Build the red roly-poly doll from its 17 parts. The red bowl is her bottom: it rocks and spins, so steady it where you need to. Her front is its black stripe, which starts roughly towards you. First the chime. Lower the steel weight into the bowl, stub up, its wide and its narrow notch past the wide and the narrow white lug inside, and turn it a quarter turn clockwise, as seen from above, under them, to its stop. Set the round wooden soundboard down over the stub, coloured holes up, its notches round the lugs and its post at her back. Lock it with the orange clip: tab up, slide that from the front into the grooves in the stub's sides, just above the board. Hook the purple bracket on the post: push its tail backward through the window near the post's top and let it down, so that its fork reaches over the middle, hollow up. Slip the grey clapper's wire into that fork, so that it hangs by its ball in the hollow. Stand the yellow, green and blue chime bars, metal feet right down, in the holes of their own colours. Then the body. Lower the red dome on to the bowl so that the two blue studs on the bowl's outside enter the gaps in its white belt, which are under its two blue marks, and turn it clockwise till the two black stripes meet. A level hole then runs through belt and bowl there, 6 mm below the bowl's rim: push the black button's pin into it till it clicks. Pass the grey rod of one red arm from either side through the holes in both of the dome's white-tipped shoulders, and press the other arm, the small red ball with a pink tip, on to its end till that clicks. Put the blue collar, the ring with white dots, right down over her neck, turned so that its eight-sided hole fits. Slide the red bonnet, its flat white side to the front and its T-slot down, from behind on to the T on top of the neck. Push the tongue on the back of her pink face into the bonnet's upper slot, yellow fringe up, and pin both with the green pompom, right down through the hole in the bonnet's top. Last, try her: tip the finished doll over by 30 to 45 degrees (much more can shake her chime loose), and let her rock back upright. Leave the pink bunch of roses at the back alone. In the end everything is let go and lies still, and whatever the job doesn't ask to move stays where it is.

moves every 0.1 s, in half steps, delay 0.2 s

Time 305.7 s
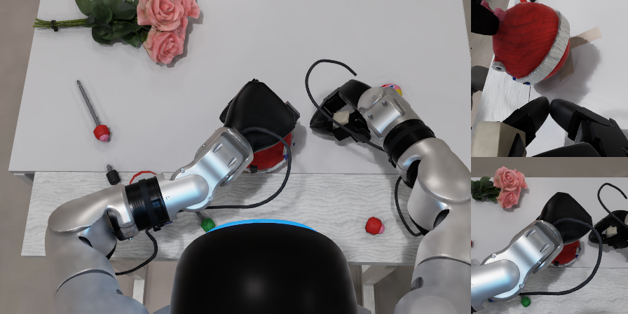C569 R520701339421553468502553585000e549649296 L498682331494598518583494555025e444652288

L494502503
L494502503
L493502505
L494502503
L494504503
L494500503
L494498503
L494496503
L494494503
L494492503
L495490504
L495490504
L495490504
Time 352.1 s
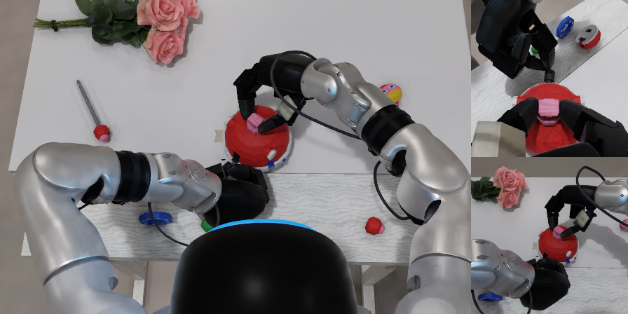C569 R496682335454572448426500567018e545645298 L482698319480565574549571450000e444630297

R512534482490500490490 L515488515506500497500
R512534482490500490490 L512490511505500496500
R514534483490500490490 L510490510505500496500
R514536483488500489490 L510490510505500496500
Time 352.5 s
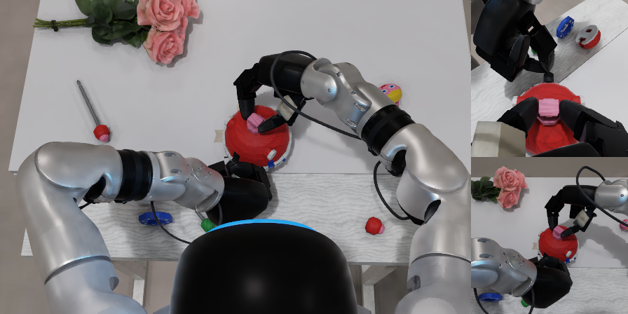C569 R496682335454572448426500567018e545645298 L483698320481564574550572451000e444631297

R514536483488500489490 L510490510505500496500
R514534483488500489490 L510490510505500496500
R514534483490498490490 L510490510505500496500
R512534482490498490490 L510490510505500496500
R512534482490498490490 L510490510505500496500
R512534482488498489490 L513486514506502494500
R511534481488498489490 L518482517509502491500
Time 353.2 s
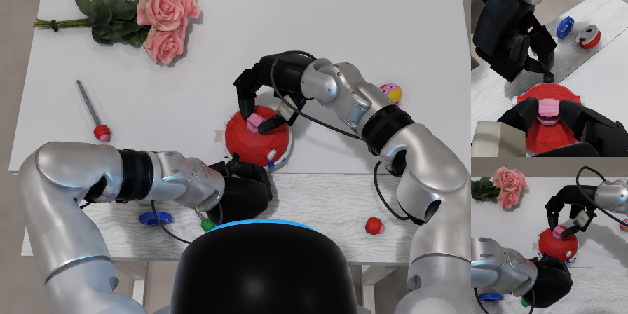C569 R496682335454572448426500567018e545645298 L484698320481564574550571451000e444631297

R511534481488498489490 L518482517508502493500
R511534481490498490490 L521480521509500491500
R511534481490498490490 L524476523510500490500
R510534478490498490490 L524476523513500489500
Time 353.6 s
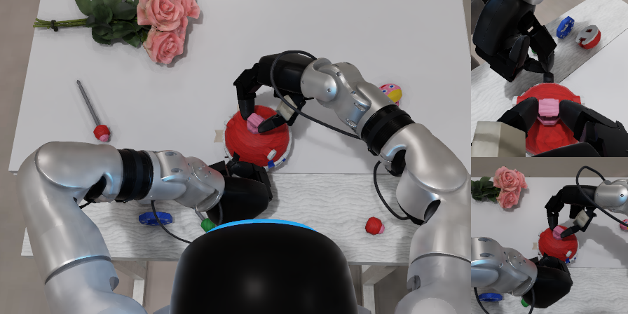C569 R496682335454572448425500567018e545645298 L484698320481565574550571450000e444630297

R510534478488498489490 L528472525514502487500
R508534477488498489490 L530470528514502487500
R508534477487496490490 L530470528514502487500
R508534477489496491490 L530470528514502487500
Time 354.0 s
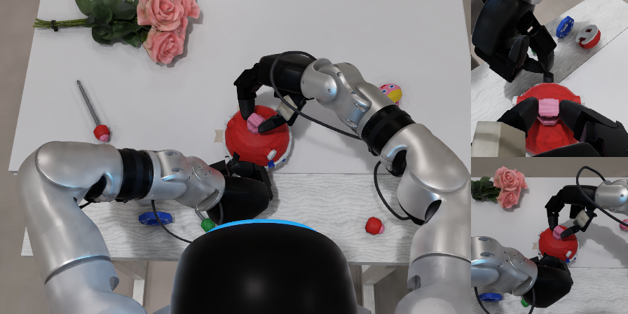C569 R496682335454572448426500567018e546645298 L484698320481565574550571450000e444630297

R510534478489496491490 L528470527514502487500
R509534480490498490490 L528470527514502487500
R509534480488498489490 L528470527514502487500
R508534477487498490490 L528472527516500488500
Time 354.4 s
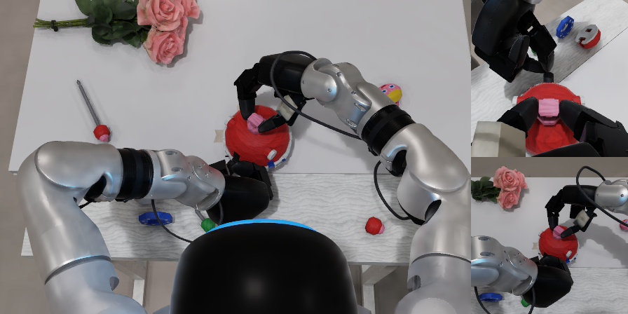C569 R496682335454572448426500567018e546645298 L484698320482565574550571450000e444630297

R508534477489496491490 L528472527516502488500
R507534479489496491490 L528472527516500488500
R507534479489496491490 L528472527514502487500
R510534478488498489490 L528472527514502487500
R510534478488498489490 L528472527514502487500
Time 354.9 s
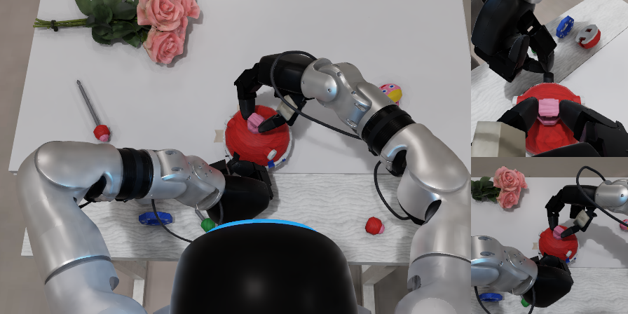C569 R496682335454572448426500567018e546645298 L484697320482565574550571450000e444630297

R508534477487498490490 L529472526514502487500
R508534477489496491490 L529472526514502487500
R508534477489496491490 L529472526514502487500
R508530482489498491490 L520476518513500489500
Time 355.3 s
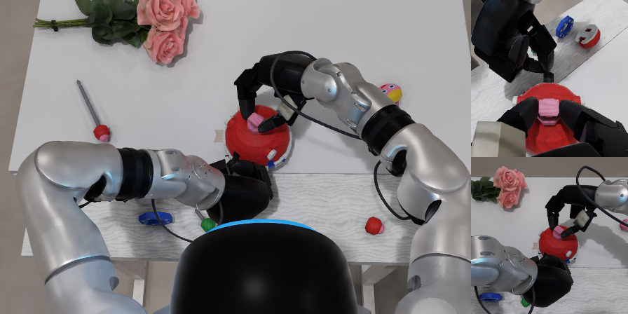C569 R496682335454572448426501567018e546645298 L484697320482565574550571450000e444630297

R507526483490498492490 L513482510509500491500
R508522486492498493490 L505488503507500495500
R506518490494498494490 L496496495503500499500
R505514491493500496490 L488502489
R507512492495500497490 L483508486497502505500
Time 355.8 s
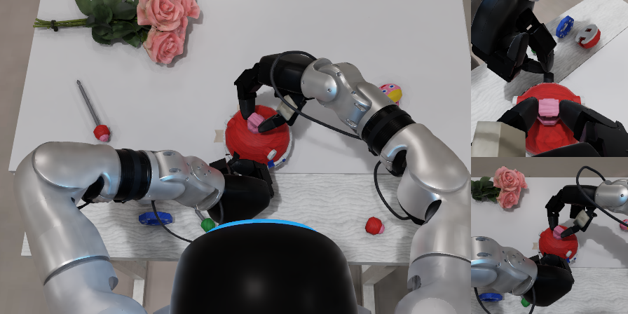C569 R496682335454572448426501567018e546645298 L484696321482563575552571453000e444630297

R507512492496500495490 L484508487
R507514492494500494490 L490506490
R506512494496500495490 L490506490498500503500
R505510496 L490506490498500503500
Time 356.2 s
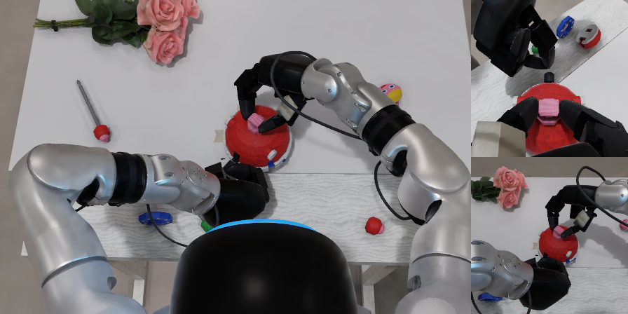C569 R496682335454572448426501567018e546645298 L482697319482564575551571452000e442630297

R505508496 L486508488497500505500
R505506498497500498490 L484508487495500504500
R505506498 L490506490
R505506498 L492504493e503494502
